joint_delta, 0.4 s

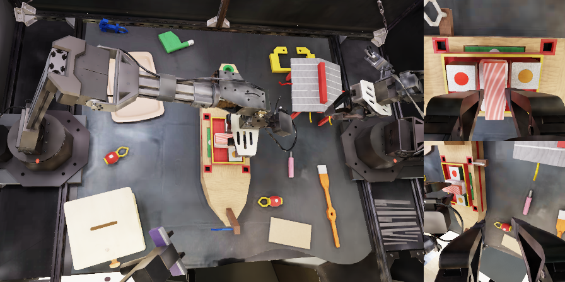R joints -12 -45 44 4 58 80, 28 -225 228, 5 53 -85, -1 -85 -53, 32. L joints 0 26 -12 1 77 0, 4 2 110, 1 -1 -100, -100 1 -1, 23. Camera -255 197 861, 31 -18 -93, -4 -98 18

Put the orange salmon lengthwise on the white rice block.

R500500500500500500501 L500505505503498499477
